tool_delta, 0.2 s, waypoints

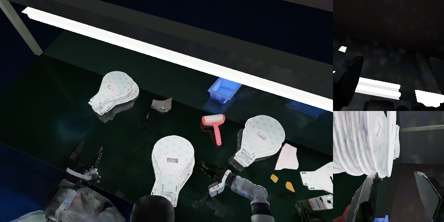R 162 860 230, -79 30 54, -18 -95 27, 45. L -262 713 260, 37 -14 92, -89 25 39, 81. Camera 1079, 1 87 49, 100 -1 0

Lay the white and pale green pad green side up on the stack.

R507520478505498501508 L500500500500500500501
